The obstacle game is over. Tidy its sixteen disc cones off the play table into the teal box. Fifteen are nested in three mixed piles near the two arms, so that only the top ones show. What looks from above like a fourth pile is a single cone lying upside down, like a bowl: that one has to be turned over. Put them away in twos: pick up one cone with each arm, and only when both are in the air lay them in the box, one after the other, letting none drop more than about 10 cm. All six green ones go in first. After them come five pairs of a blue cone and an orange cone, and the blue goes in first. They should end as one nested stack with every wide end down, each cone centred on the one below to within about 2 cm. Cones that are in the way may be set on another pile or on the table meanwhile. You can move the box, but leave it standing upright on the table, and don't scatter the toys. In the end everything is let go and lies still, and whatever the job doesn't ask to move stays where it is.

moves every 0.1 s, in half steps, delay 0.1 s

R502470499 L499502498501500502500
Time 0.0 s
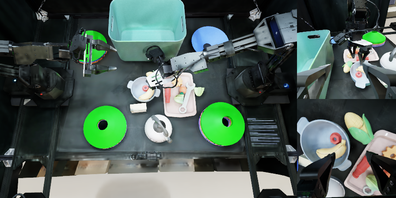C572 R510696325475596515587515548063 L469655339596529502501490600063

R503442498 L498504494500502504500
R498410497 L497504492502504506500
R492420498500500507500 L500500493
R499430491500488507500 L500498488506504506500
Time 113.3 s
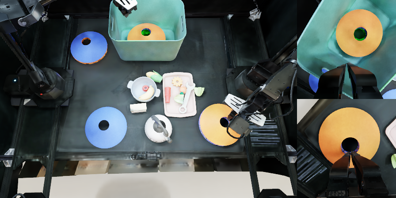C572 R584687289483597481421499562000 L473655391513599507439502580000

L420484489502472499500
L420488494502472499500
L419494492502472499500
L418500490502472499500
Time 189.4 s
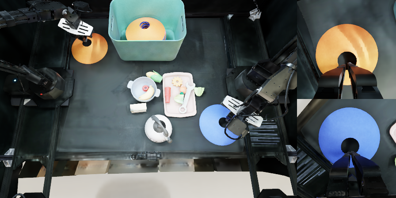C572 R585692289484597482421499561000 L419692386509598516405503532000

R501504502
hold
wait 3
R500516500505500497500 L500516500496498500500
R500534500510500494500 L501530502492498503500
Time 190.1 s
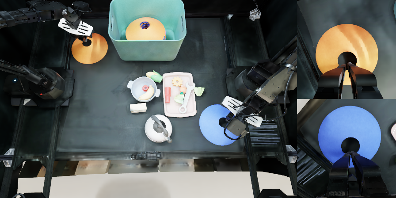C572 R585693289485597483421499561000 L419692386509598516405503532000

R498544497510500494500 L503534505492498503500
R496546493508500495500 L504532507
R496536493505500497500 L505522508
R496528493 L504516507
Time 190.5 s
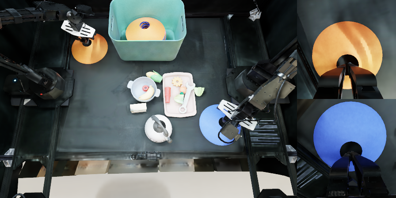C572 R585700289489599489421499561000 L419698386507599512405503531000

R497516495 L503512505
R498510497 L503508505
R499504498502500499540 L502504503500500500540
R502502499502500499540 L502500503500500500540
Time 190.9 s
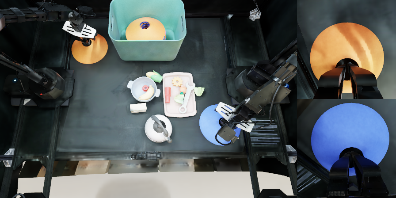C572 R584703288490599489421499561002 L420700387507599512405503531005

R500500500500500500540 L504498502502500499534
R499500498500500500539 L504498502502500499533
R502500499500500500539 L504498502502500499532
R500500500500500500538 L503498501502500499532
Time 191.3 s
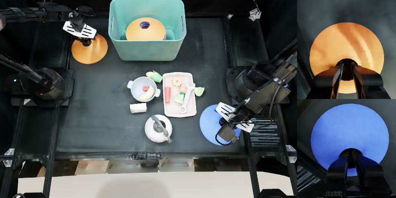C572 R584703288490599489420499561006 L420700387507599512405503530012

R500498500500500500538 L504496502502500499532
R499494498498500501538 L503492501502500499532
R499492498498500501538 L503490501502500499532
R498488497497500502538 L503486501503500498532
R498488497497500502538 L503486501503500498532
R497488495495500503538 L503488501503500498532
R498488497497500502538 L503488501502500499532
R498488497498500504538 L503488501502500499532
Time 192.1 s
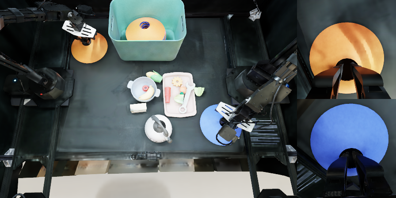C572 R584702288490599488421499561007 L420699388507599513405503530012

R498488497498500504538 L503488501502500499532
R496488498497500502537 L503488501503500498532
R498488497497500502537 L504486502503500498532
R497488495495500503537 L504488502503500498532
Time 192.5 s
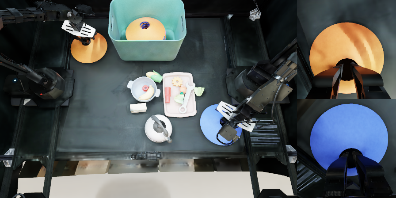C572 R584701288489599488421499561007 L419698387507599513405503531012

R497486495496500505537 L503486501503500498532
R498486497497500502537 L503486501503500498532
R498476497497498502537 L504476500502500499532
R498466497498500501537 L504466500502500499532
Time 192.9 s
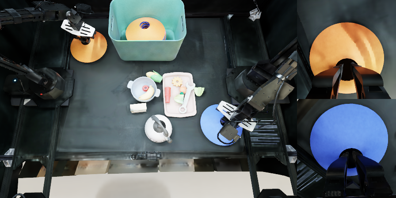C572 R584700288489599487421499561007 L419697387508599514405503531012

R493426500498500504537 L507430503502500499532
R487392501498500504537 L508400505502500496532
R476382518497514502537 L512382504501508497532
R467386530497530502537 L517378501502518499532
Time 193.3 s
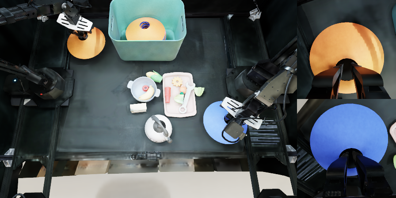C572 R584688289489599488421499562007 L419686387508599514405503530012

R459392543498540501537 L520378502500522500532
R456394549498542501537 L524376501500524500532
R453396553498542501537 L523378499499526498532
R453396556499544503537 L525378498499526498532
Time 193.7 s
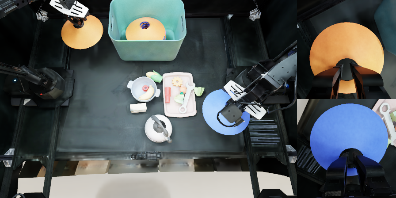C572 R579671297487599491437499578007 L422666388508599512409502542012

R454396555499544503537 L523378499500526500532
R454396555499542503537 L522380498498526501532
R462416545499534503537 L518422498498518501532
R472438530499524503537 L511462498499508498532
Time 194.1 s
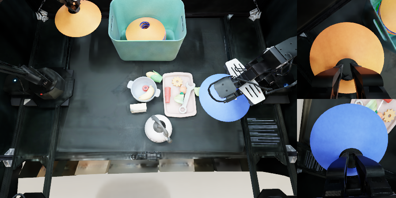C572 R572654306486599495459499591007 L425646388509599510416502554012

R480456520499516503537 L506488498499504498532
R484466515499512503537 L506492498502502499532
R487470513499510503537 L508492497502502499531
R488472510499508503537 L507492500502502499531
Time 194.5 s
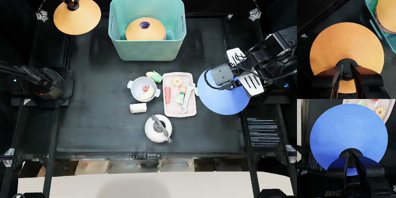C572 R570648309486599496468499595007 L425644388509599509417502556012

R489476509499508503537 L504496500500502500531
R489476509499508503537 L502498499500502500531
R489476509499508503537 L502498499500500500531
R489478509499508503537 L502500499500500500531
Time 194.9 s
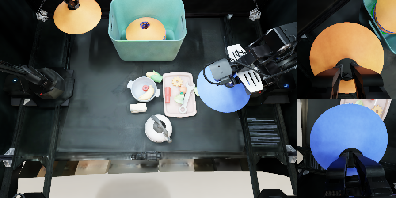C572 R569645310486599497472499596007 L426643388509599509418502557012

R493482507499506503537 L501500502500500500531
R493486504499502503537 L501500502500500500531
R494488502499502503537 L500500500499500498531
R496490500500502504537 L500500500500500500531
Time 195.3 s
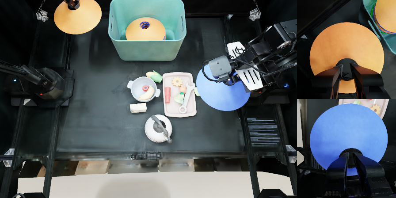C572 R568644311487599498474499597007 L426643388509599509418502557012

R496490500500500504537 L500500500500500500531
R496490500498500504537 L500500500500500500531
R497490499498500504537 L498500501500500500531
R498494501499500503537 L498500501500500500531
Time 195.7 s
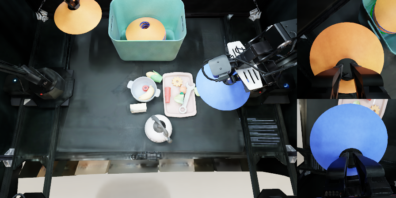C572 R568644311486599498475498597007 L426643388509599509418503557012

R498496501499500503537 L500500500500500500531
R499496498498500501537 L500500500500500500531
R500498500500500500537 L500500500500500500531
R500500500500500500537 L500500500500500500531
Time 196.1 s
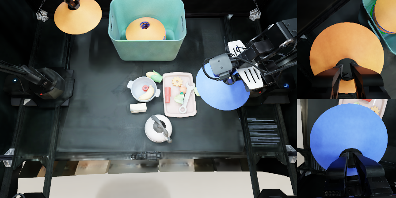C572 R568643311485599497475499597008 L426643388509599509418503557012

R500502500500500500537 L500500500500500500531
R500502500500500500537 L500500500500500500531
R483502525500506500537 L500500500500500500531
R464500549500512500537 L500500500500500500531
R452502566502520499537 L500500500500500500531
R467500545500514500537 L500500500500500500531
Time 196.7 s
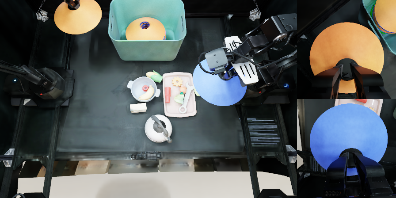C572 R564643316484599498479498598008 L426643388509599509418503557012

R467502545500512500537 L500500500500500500531
R460500549500512500537 L500500500500500500531
R451500564500518500537 L500500500500500500531
R467502545500514500537 L500500500500500500531
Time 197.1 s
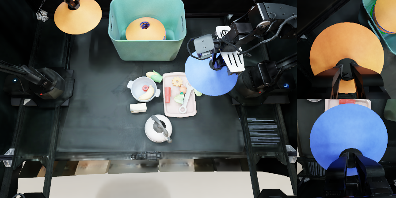C572 R558643325484599500487498599008 L426643388509599509418503557012

R467502545500512500537 L500500500500500500531
R458500550498512501537 L500500500500500500531
R452500566500518500537 L500500500500500500531
R466500548500514500537 L500500500500500500531
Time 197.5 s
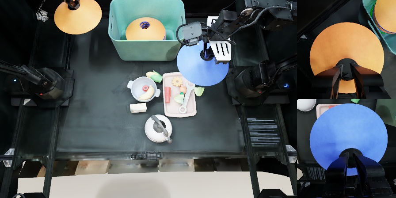C572 R551643334484599501496498600008 L426643388509599509418503557012

R467500545500512500537 L500500500500500500531
R461498551498514501537 L500500500500500500531
R452500566498518501537 L500500500500500500531
R468498546501512502537 L500500500500500500531
